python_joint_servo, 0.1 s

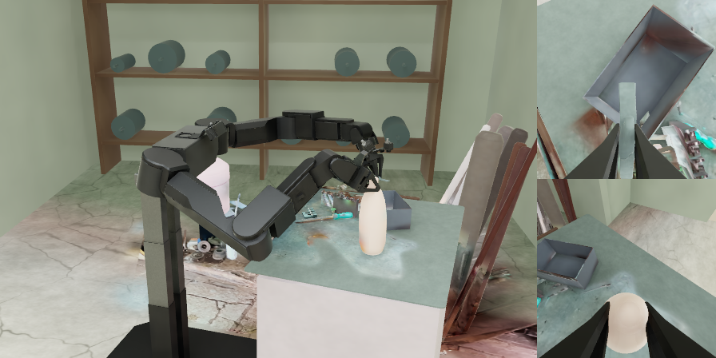R joints -74 23 55 -90 -63 -19 62, 708 -25 219, 67 51 -54, 60 -80 0, 33. L joints 87 -52 -80 77 87 -6 -68, 691 307 131, 42 -24 -88, -51 -86 0, 13. Torso joints 100. Base. Camera 838 -1546 787, -27 90 -34, 96 28 0
right.servo_j([-1.290, 0.394, 0.963, -1.575, -1.094, -0.334, 1.084])
right.gripper.move(0.033)
left.servo_j([1.515, -0.905, -1.398, 1.341, 1.516, -0.106, -1.187])
left.gripper.move(0.013)
torso.move(0.100)
base.move(0.000, 0.000, 0.000)

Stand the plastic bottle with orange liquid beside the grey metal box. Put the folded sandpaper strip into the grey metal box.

right.servo_j([-1.284, 0.394, 0.965, -1.575, -1.088, -0.334, 1.076])
right.gripper.move(0.066)
left.servo_j([1.524, -0.828, -1.398, 1.217, 1.521, -0.298, -1.183])
left.gripper.move(0.000)
